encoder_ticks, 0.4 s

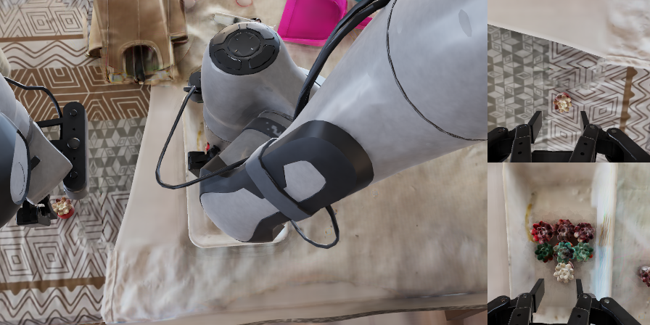R joints 16 8 21 -152 -7 160 41, 336 -37 54, 1 1 -100, 1 -100 -1, 45. L joints 29 -8 -44 -168 -17 162 89, 325 243 62, -1 0 -100, -100 -3 1, 54. Camera 17 -6 849, 40 -5 -92, -8 -100 2
2225,2141,2284,319,1970,3869,2516,45,2384,1960,1545,134,1853,3889,3061,54

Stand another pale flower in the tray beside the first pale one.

2175,1997,2270,224,2094,3822,2307,54,2383,1960,1545,134,1853,3889,3061,54
